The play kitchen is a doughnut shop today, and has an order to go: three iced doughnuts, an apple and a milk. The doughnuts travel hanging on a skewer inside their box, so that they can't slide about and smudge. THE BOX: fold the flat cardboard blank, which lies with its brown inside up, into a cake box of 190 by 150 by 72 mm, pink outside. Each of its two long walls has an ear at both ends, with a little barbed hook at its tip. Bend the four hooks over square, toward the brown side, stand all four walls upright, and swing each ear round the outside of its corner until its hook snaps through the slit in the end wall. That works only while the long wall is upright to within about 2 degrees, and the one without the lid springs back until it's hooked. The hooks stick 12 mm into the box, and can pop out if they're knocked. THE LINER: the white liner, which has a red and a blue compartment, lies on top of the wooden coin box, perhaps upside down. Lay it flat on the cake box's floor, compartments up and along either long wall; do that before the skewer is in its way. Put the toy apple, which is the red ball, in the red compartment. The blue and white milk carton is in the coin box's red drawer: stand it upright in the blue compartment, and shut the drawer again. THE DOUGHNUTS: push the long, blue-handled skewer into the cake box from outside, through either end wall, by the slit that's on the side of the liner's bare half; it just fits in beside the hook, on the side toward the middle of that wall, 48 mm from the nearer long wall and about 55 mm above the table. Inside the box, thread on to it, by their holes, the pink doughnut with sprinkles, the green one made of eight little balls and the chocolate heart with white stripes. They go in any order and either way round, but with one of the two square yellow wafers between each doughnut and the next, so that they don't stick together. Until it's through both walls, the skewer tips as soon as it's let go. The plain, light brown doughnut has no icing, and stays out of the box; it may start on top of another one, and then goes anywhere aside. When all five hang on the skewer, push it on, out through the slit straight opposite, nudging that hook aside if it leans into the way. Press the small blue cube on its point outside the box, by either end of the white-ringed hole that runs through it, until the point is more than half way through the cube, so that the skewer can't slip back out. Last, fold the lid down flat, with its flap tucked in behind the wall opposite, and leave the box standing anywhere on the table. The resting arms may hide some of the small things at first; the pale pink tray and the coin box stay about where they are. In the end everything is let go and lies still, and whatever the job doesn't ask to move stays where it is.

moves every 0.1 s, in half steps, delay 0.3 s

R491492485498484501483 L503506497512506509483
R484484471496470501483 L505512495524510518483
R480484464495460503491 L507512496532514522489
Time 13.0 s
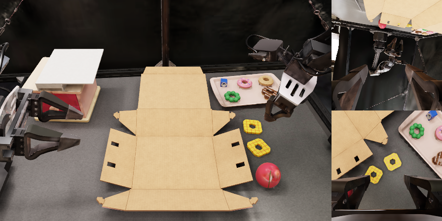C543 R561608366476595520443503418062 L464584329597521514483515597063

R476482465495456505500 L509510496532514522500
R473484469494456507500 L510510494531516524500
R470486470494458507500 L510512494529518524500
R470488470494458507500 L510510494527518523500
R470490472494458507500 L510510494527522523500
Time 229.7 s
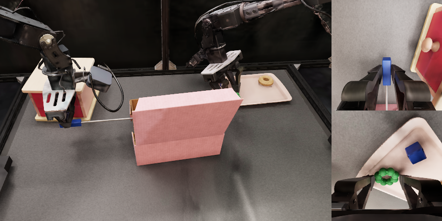C543 R549630403533590471434500425045 L441617363501600500484500599014

R489432479506492518490
R480430470511486531490
R470444462515480539490
R465452456517478541490
R463460458515478541490
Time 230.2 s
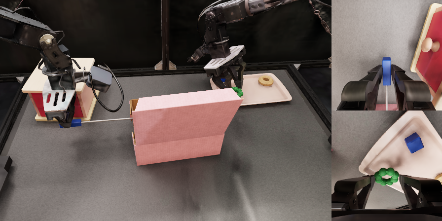C543 R550624401530591472435498424045 L441617363501600500484500599014

R461462457515480541490
R459464459515480541490
R457466458515480541490
R454466460515480541490
R454468460515482541490
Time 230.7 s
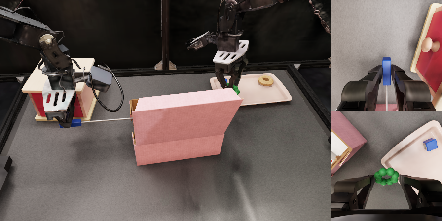C543 R544616394506599484449489414045 L441617363501600500484500599014

R450472459515480541490
R450472461515480541490
R447476462513480540490
R445476464513482540490
R444478468513482540490
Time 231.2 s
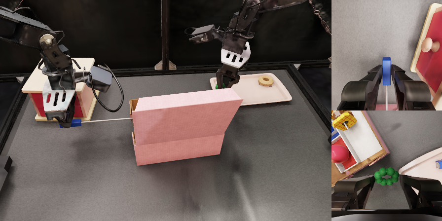C543 R535610386479598494466487407045 L441617363501600500484500599014

R442480467513482540490
R439484471513482540490
R439484471512484542490
R439488473510484542490
R438490476510486542490
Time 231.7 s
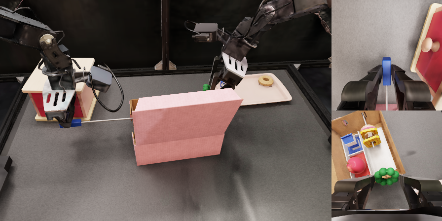C543 R525607380452588498485490402045 L441617363501600500484500599014

R441508481507488537490
R447526483503492532490
R464526489497498520490
R475544492493504511490
R482566491493504504490
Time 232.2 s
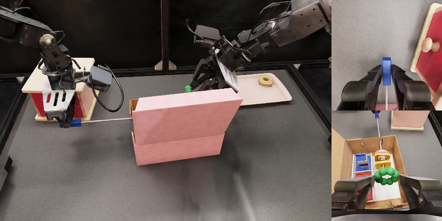C543 R512606376429570498504501400045 L441617363501600500484500599014

R488556491494504501490
R491540487494502501490
R495532488
R483522486
R471512483
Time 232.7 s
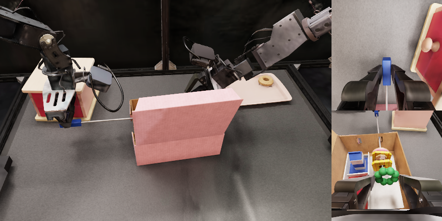C543 R509615376424565498504502400045 L441617363501600500484500599014

R461502484
R454494487
R453492489 L516500502
R454494487 L536500505
R466494489 L546500507
